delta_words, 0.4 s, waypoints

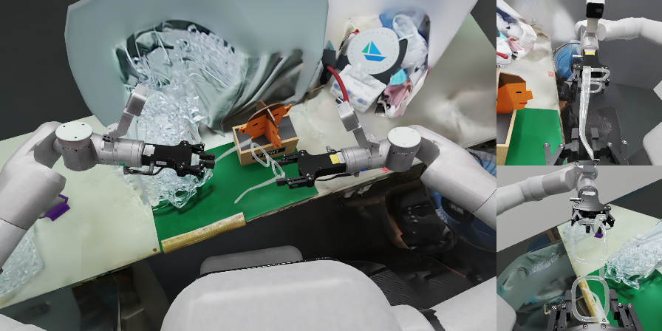R 76 571 212, -98 17 -13, -6 35 93, 46. L -86 547 230, 97 25 0, 10 -42 -90, 16. Camera 844, 0 93 37, 100 0 0

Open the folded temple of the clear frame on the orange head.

R right 0 tipaway 0 close 46 L left 12 up 2 away 2 tipaway 0 open 1
